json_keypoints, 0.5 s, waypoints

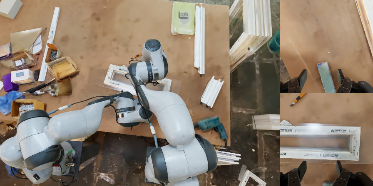R 541 -206 273, 0 0 -100, -18 -98 0, 65. L 288 -152 122, 5 15 -99, 89 -46 -2, 66. Camera 172 -177 1253, 24 1 -97, 8 -100 1
{"right": {"points": [540.3, -205.8, 393.5, 548.5, -164.1, 273.4, 533.0, -248.0, 273.6]}, "left": {"points": [281.1, -169.8, 240.9, 325.8, -172.1, 121.4, 249.3, -132.0, 123.3]}}

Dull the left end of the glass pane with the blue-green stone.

{"right": {"points": [540.6, -205.4, 393.2, 548.8, -163.6, 273.1, 533.2, -247.9, 273.3]}, "left": {"points": [259.3, -267.9, 208.3, 306.8, -238.2, 93.6, 220.7, -226.2, 94.0]}}
